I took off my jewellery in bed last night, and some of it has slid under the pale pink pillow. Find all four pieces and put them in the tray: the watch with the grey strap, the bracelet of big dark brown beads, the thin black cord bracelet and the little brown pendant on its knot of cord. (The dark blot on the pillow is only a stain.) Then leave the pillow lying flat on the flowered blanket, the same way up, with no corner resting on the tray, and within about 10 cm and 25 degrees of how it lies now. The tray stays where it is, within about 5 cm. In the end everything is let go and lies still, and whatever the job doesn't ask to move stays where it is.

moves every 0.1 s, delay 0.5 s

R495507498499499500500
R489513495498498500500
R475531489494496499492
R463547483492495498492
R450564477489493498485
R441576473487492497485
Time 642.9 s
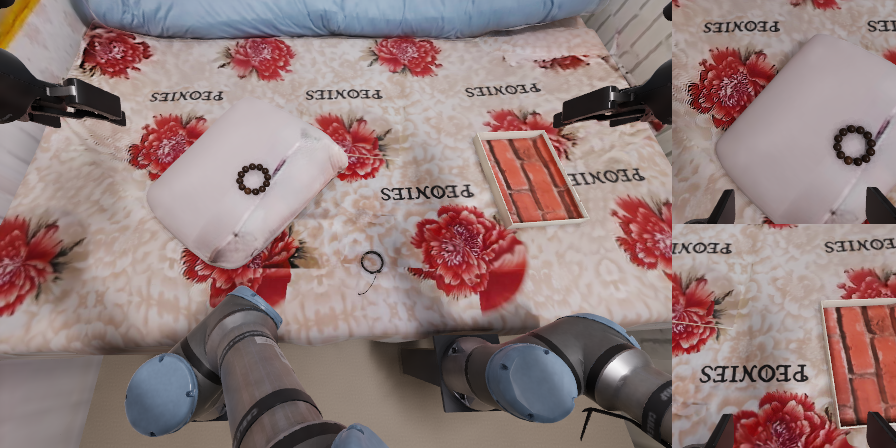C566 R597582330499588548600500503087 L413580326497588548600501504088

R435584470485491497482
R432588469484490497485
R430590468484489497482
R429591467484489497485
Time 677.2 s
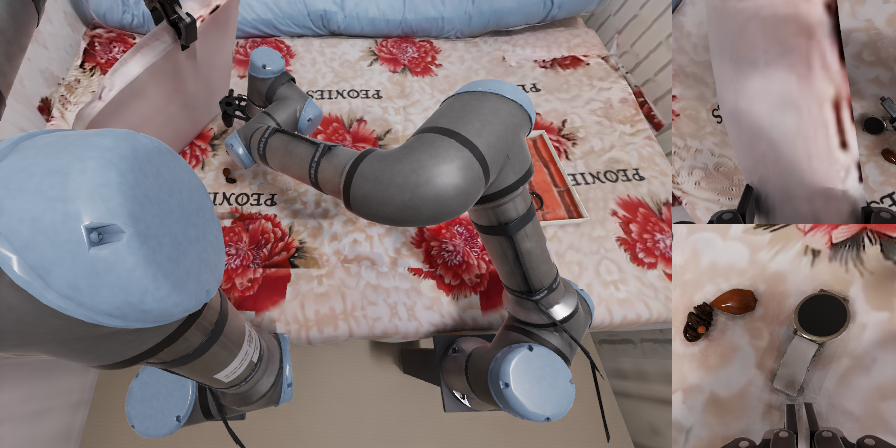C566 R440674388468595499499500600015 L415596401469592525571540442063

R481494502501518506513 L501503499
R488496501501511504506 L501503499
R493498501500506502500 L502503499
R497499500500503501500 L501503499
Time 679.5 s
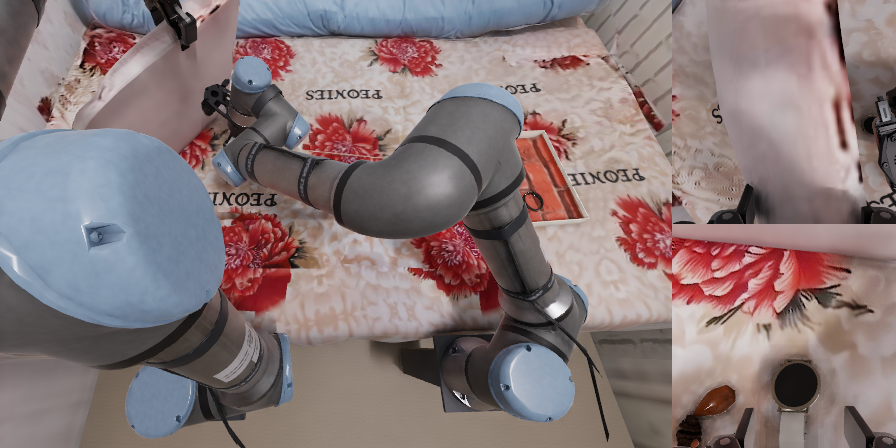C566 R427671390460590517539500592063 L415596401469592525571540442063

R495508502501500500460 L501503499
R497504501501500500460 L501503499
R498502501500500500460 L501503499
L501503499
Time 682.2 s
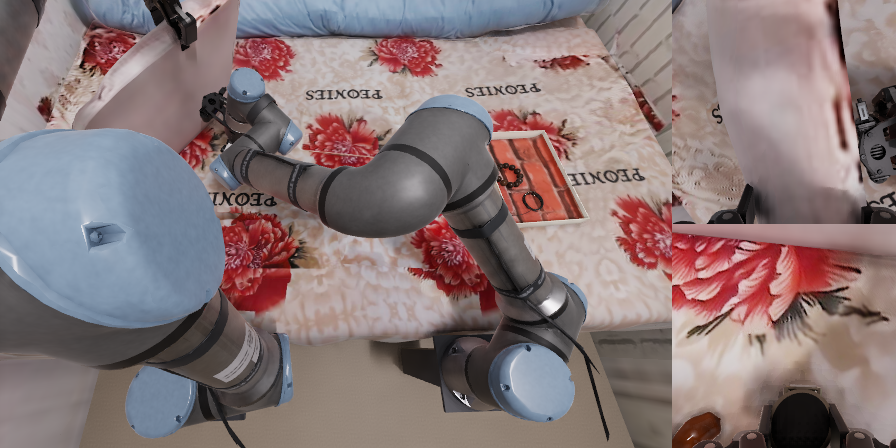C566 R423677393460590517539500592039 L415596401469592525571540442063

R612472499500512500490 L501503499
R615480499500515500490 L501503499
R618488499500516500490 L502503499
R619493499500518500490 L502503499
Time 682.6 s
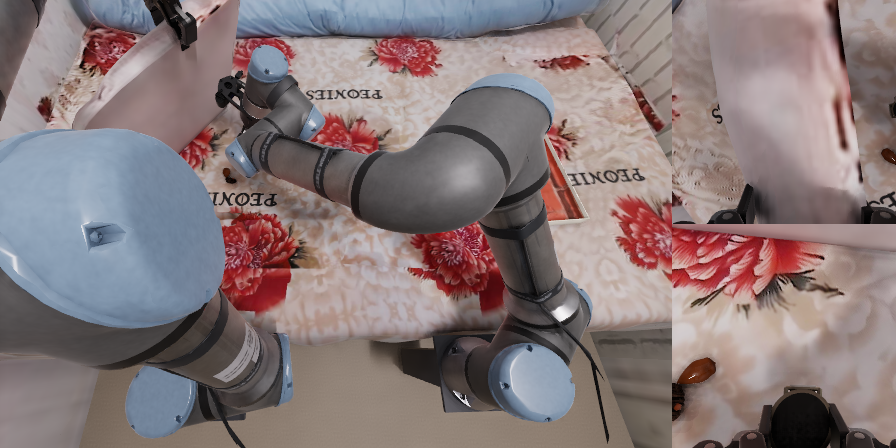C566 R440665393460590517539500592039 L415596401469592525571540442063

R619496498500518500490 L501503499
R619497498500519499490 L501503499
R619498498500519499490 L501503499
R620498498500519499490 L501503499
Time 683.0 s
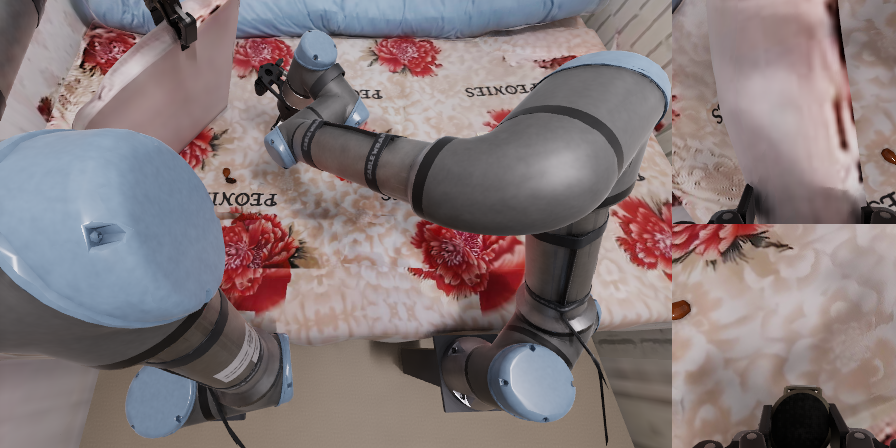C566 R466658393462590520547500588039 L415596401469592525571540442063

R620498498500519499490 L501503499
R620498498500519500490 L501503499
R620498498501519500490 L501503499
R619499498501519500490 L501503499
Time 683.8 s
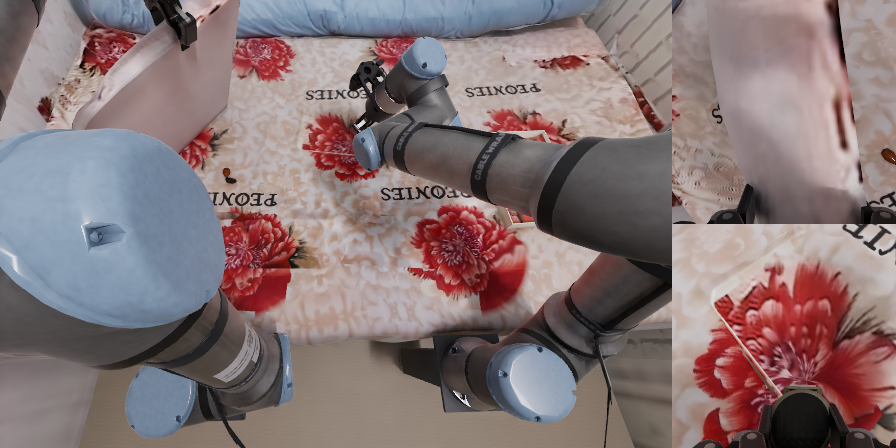C566 R523656394471591530572500570039 L415596401469592525571540442063

R620499497500519499490 L501503499
R620498497500519499490 L501503499
R620498498500519500490 L501503499
R620499497500519500490 L501503499
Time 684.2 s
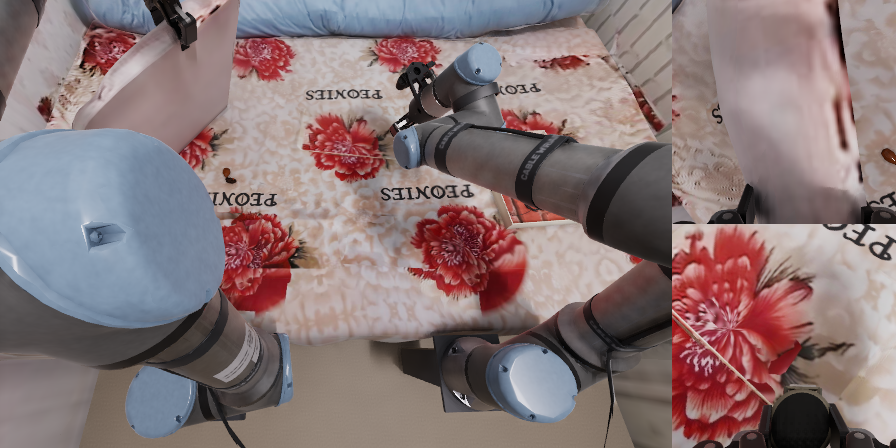C566 R556656394477591535583499556039 L415596401469592525571540442063

R619499497500518500490 L501503499
R619499498500518499490 L501503499
R619500498500519499490 L502503499
R619501498500519499490 L502503499
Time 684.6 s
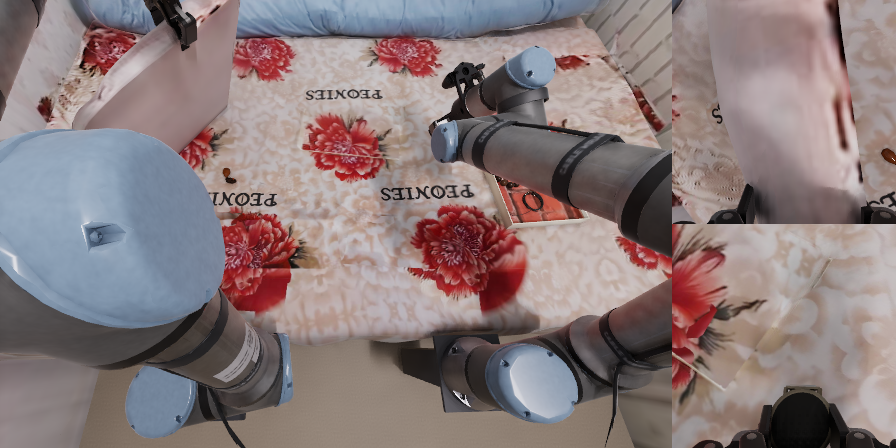C566 R581656394483591538590499544039 L415596401469592525571540442063

R614508498500518499490 L501503499
R610514498500517499490 L501503499
R593529498500514500490 L501503499
R579542498500511500490 L501503499
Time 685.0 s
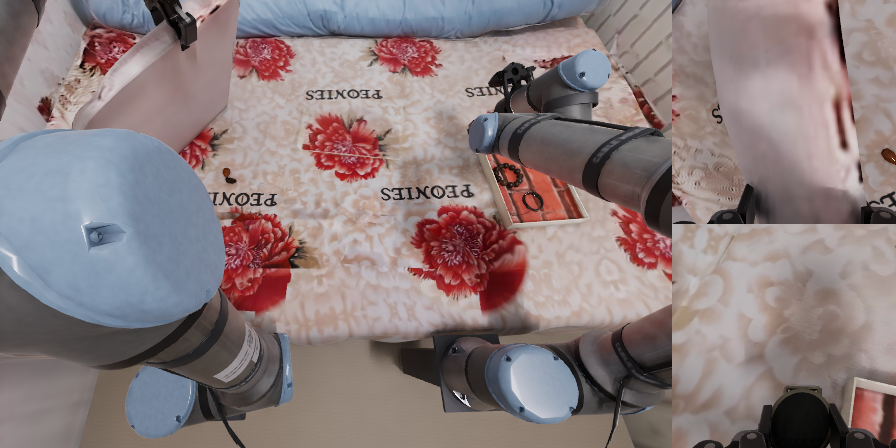C566 R613656394490591540596498527039 L415596401469592525571540442063

R557549499500507500490 L501503499
R539553499500504500490 L501503499
R523546500 L501503499
R513538500 L501503499
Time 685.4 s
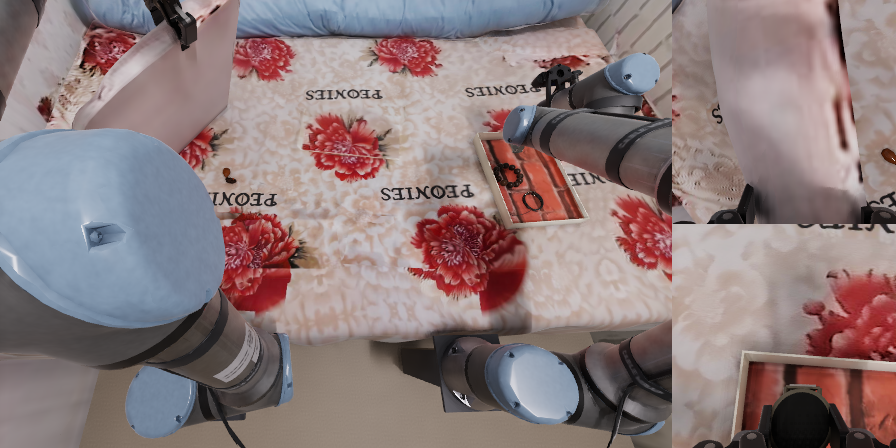C566 R640658394497591541599498513039 L415596401469592525571540442063

R506528500 L501503499
R503520500 L502503499
R501513499500500500522 L501503499
R500507499500500500522 L501503499
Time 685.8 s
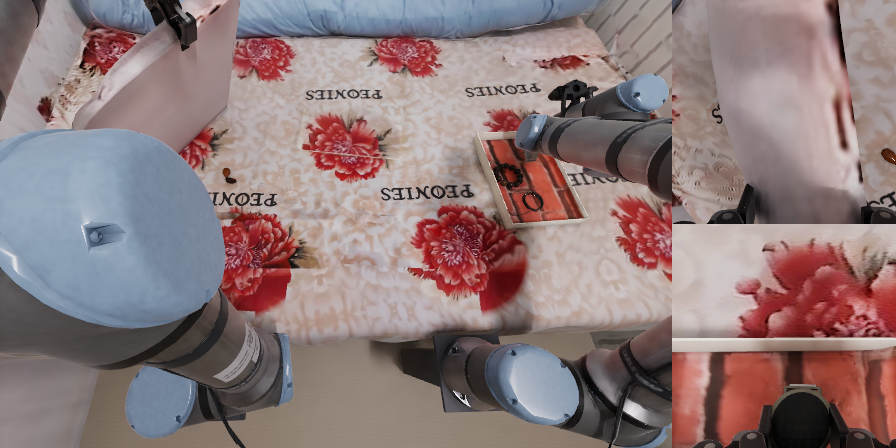C566 R654670394499591541600498507039 L415596401469592525571540442063

R500504499500500500522 L501503499
R499502499500500500522 L501503499
R499501499500500500521 L501503499
R499501499500500500505 L502503499
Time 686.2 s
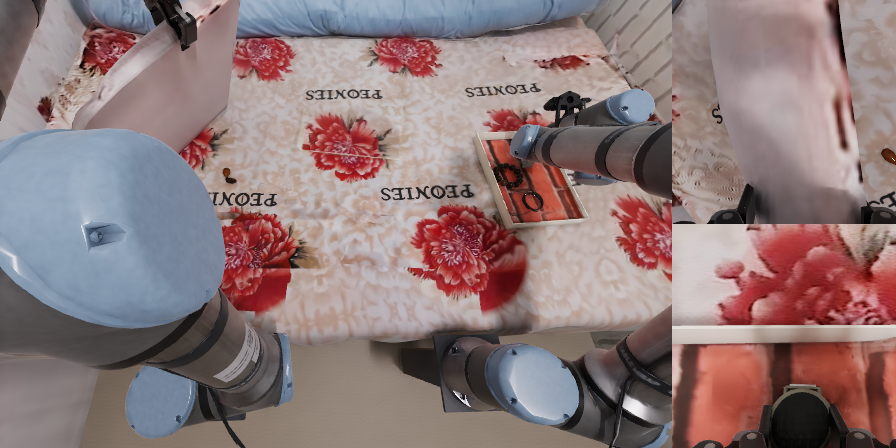C566 R655677395499591541600498507039 L415596401469592525571540442063

L501503499
L501503499
L501503499
L501503499
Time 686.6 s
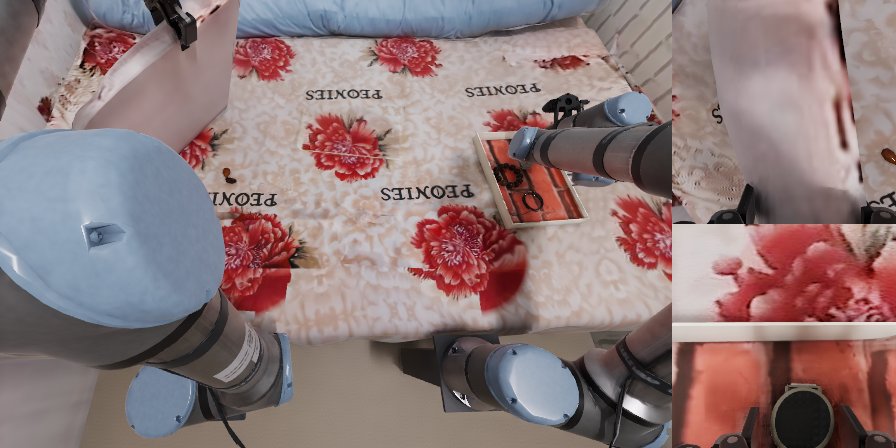C566 R656677394500591541600498507061 L415596401469592525571540442062

L501503499
L501503499
L502503499
L502503499
L501503499
R500494498 L501503499
R500489497 L501503499
R492474494500499500500 L501503499
R484461492500498500500 L501503499
R464452493499495500500 L501503499
R446448494499493499500 L502503499
R425455493498490499500 L502503499
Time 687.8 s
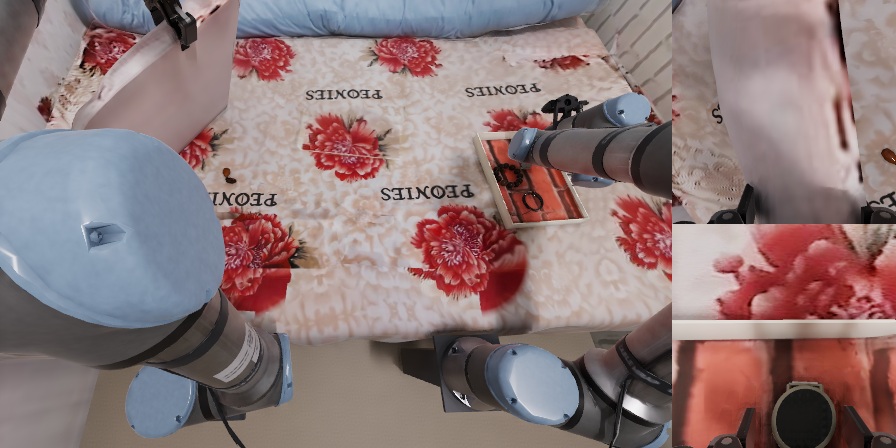C566 R655677394499591541600498507061 L415596401469592525571540442062

R409464493498488499500 L501503499
R397477490498486499500 L501503499
R391487488498485499500 L501503499
R387495486498484499500 L501503499
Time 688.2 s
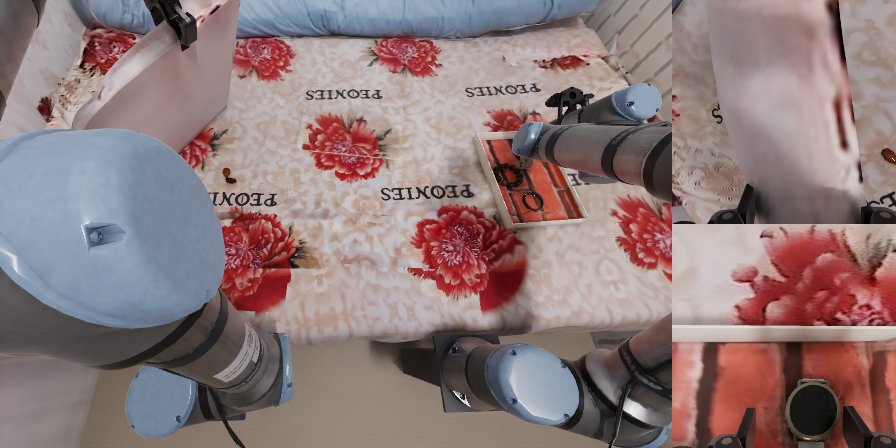C566 R650668393498591541600498509061 L415596401469592525571540442062

R386499485498484499500 L501503499
R385502485497484499495 L501503499
R385502485498484498495 L501503499
R385503484497484498494 L501503499
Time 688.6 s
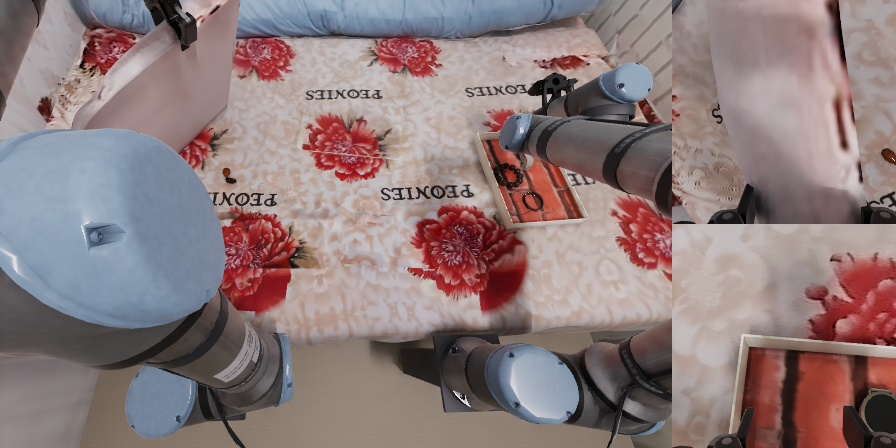C566 R631660391496592539598497518061 L415596401469592525571540442062

R385503484497485498490 L502503499
R384503484497485499500 L502503499
R384504484498485499500 L502503499
R384504484498484499500 L501503499
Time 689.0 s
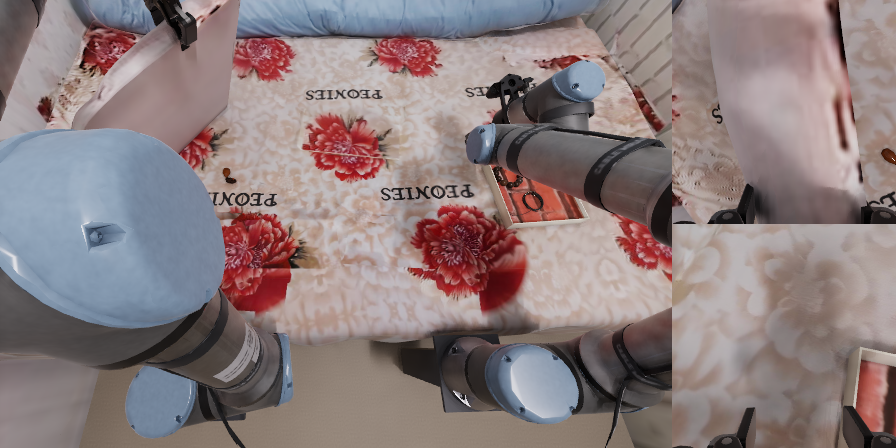C566 R600660387491593536595497532061 L415596401469592525571540442062

R384504484498484499500 L501503499
R384504484498484499500 L501503499
R384504485497484499500 L501503499
R384503485497484499500 L501503499
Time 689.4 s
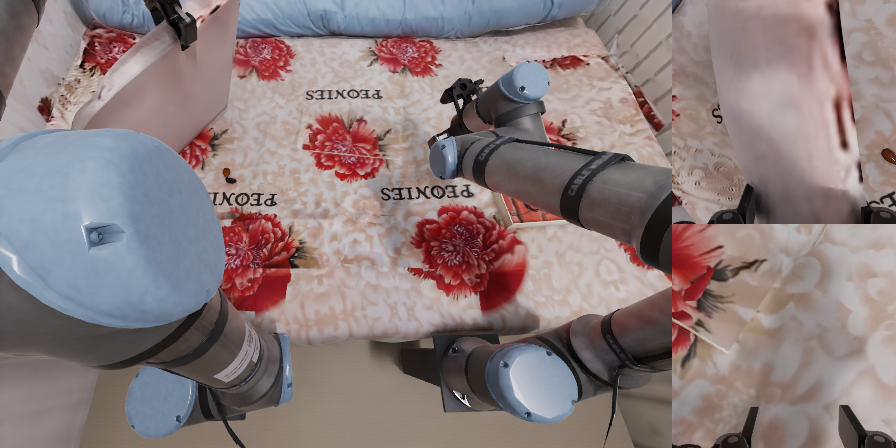C566 R572661384488594532590496544053 L415596401469592525571540442062

R384503485497484498500 L501503499
R384503485498485498500 L501503499
R384504484498485498500 L501503499
R384504484498485499500 L501503499
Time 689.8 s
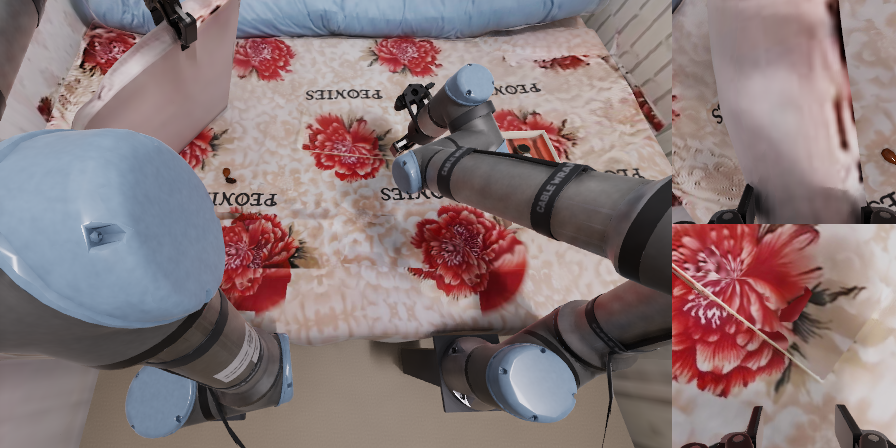C566 R544662379484594529583496556052 L415596401469592525571540442062

R384504484498484499500 L501503499
R383504485497484499500 L501503499
R383504485497484499500 L501503499
R383504485497484499495 L501503499
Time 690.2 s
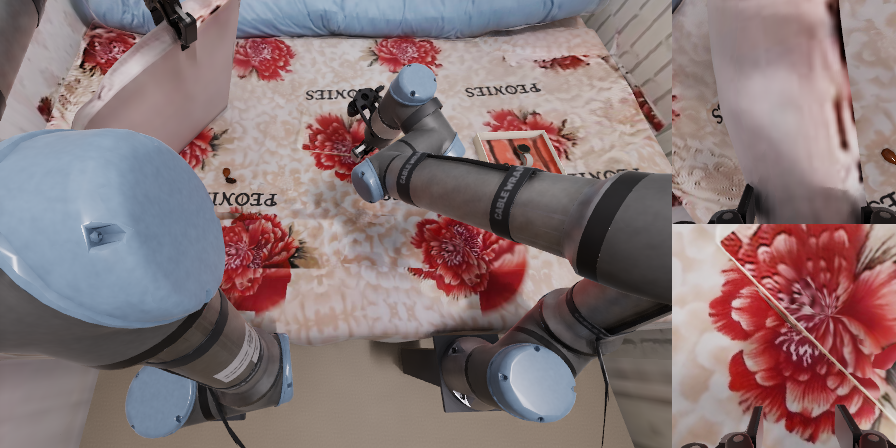C566 R520662376482595525576497565052 L415596401469592525571540442062

R383504484497484499495 L501503499
R383504484497484499493 L501503499
R383504484497484499490 L501503499
R389504485498485499500 L501503499
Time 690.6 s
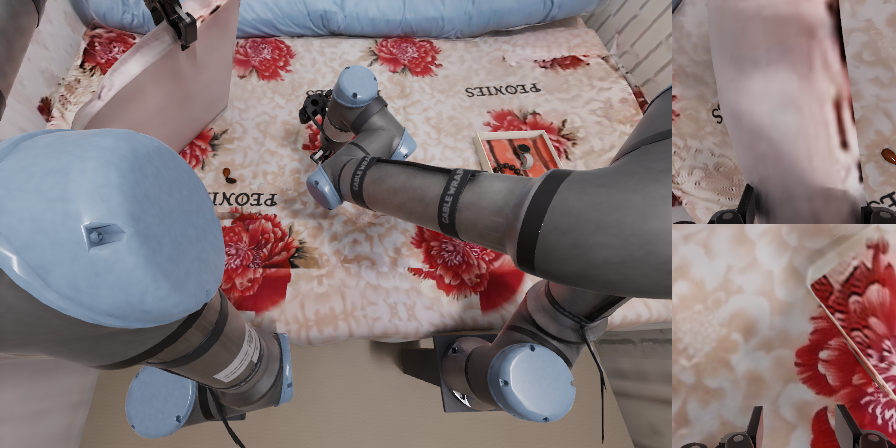C566 R489664372480596520565497576052 L415596401469592525571540442062

R395504485498486499500 L501503499
R414503488498488499500 L501503499
R432503490499491499500 L501503499
R455502493499494499500 L501503499
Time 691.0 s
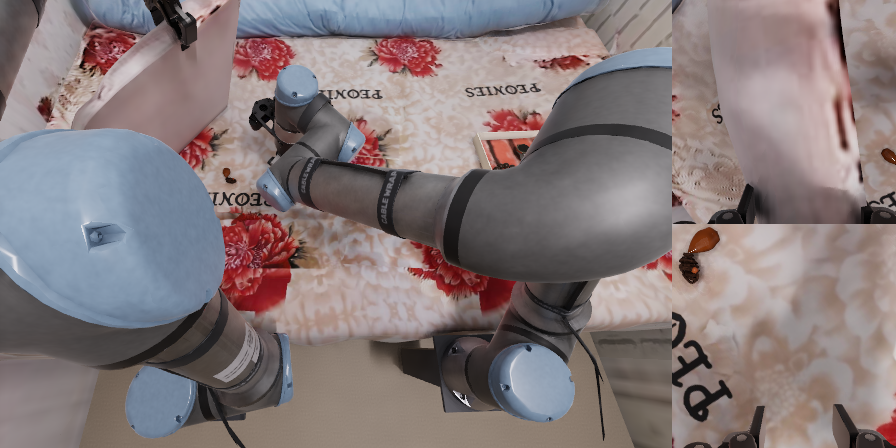C566 R464664369479596516556498583048 L415596401469592525571540442062

R473501496499496500500 L501503499
R485501498 L501503499
R493501499 L501503499
R496500500 L501503499
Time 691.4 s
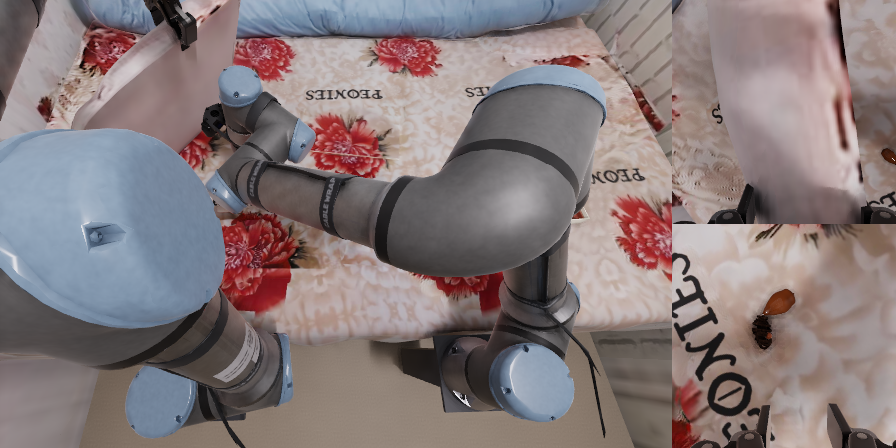C566 R437665365478597511545500589042 L415596401469592525571540442062

R498500500 L501503499
L501503499
L501503499
L501503499
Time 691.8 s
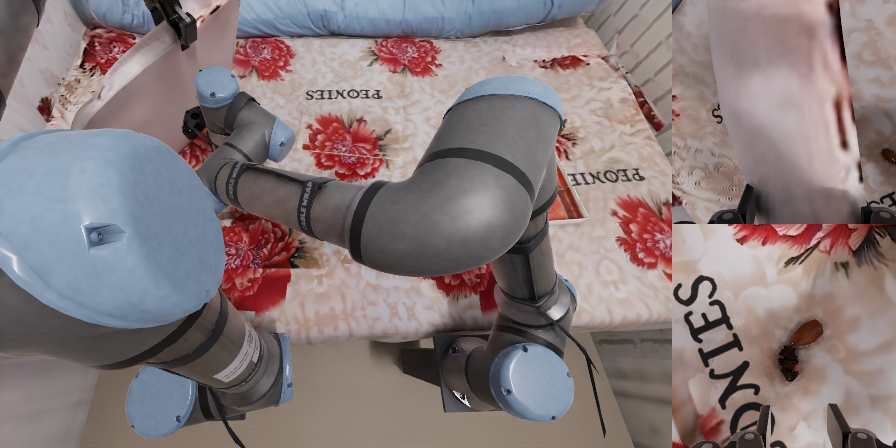C566 R431665364478597510542500591042 L415596401469592525571540442062

L501503499
L501503499
L501503499
L501503499
R498504501 L501503499
R496508502 L501503499
R491517504 L501503499
R486525505 L501503499
R483532506 L501503499
R481537507 L501503499
R483536507 L501503499
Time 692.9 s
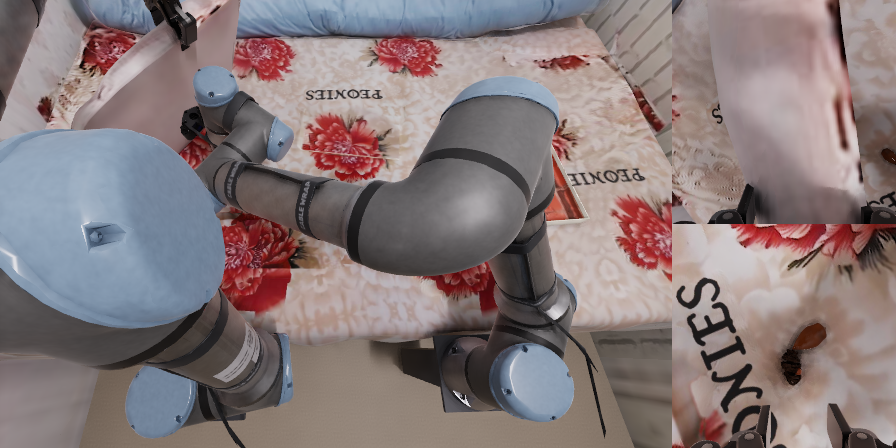C566 R430666364478597510542500591042 L415596401469592525571540442062

R486534506 L501503499
R490528505 L501503499
R493523503 L501503499
R495517502 L501503499
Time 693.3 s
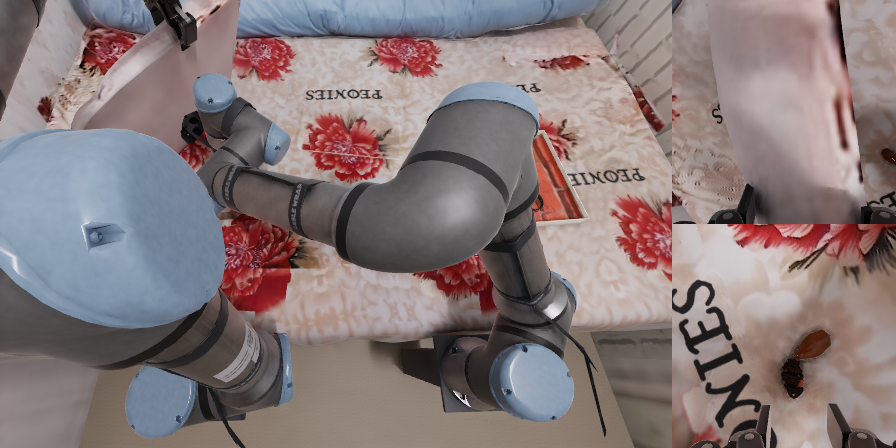C566 R427672365478597510542500591042 L415596401469592525571540442062

R497512501 L501503499
R498507501501501499460 L501503499
R499504501501501499460 L501503499
R499502501501501499460 L501503499
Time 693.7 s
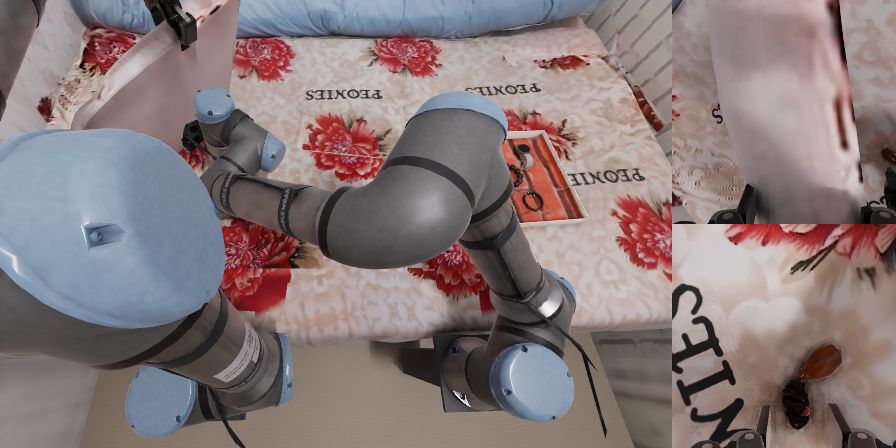C566 R424679366478597510542501591042 L415596401469592525571540442062

L501503499
R500500500500500500470 L501503499
R500500500500500500483 L501503499
R500500500500500500483 L501503499
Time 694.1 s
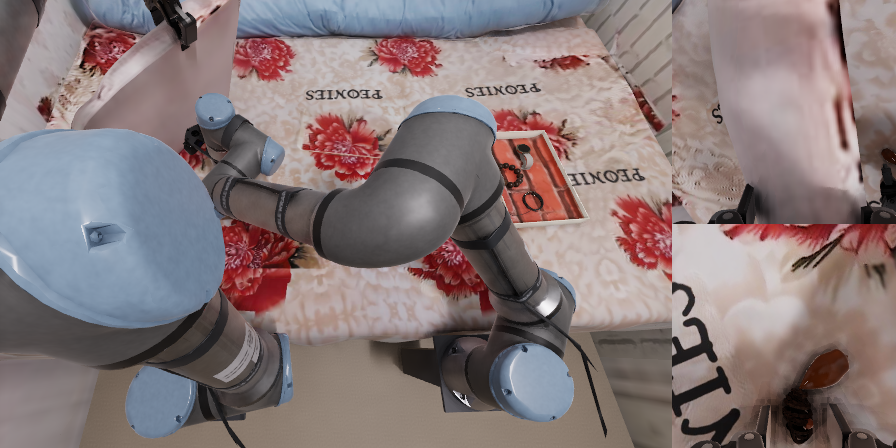C566 R423683367478597510542500591042 L415596401469592525571540442062

R500500500500500500483 L501503499
L501503499
L501503499
L501503499
